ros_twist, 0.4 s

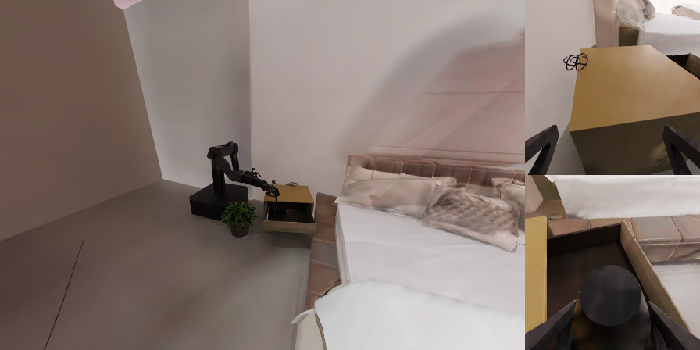R 758 -347 474, 86 -8 -51, -8 -100 1, 64. L 438 32 464, 98 6 -21, 7 -100 0, 98. Camera 1076 -1603 1139, -32 88 -34, 94 34 0

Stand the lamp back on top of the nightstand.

right_twist: {linear: {x: 0.002, y: -0.009, z: 0.118}, angular: {x: 0.01, y: 0.06, z: 0.01}}
right_gripper: {position: 0.022}
left_twist: {linear: {x: 0.000, y: 0.000, z: 0.000}, angular: {x: 0.00, y: 0.00, z: 0.00}}
left_gripper: {position: 0.100}
